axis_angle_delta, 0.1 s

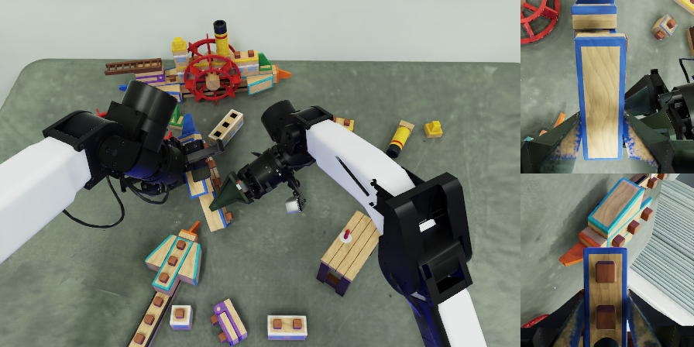R 379 66 96, -34 80 -49, -63 20 75, 31. L 390 101 166, 42 -29 -86, 13 -92 37, 31. Camera 5 -8 708, 58 0 -81, 1 -100 0

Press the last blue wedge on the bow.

right position: 0.0 0.0 0.0; rotation: 0.29 -0.83 0.47 0.2; gripper: 0.0
left position: 0.3 0.1 -0.8; rotation: 0.49 0.60 0.63 1.1; gripper: 0.0
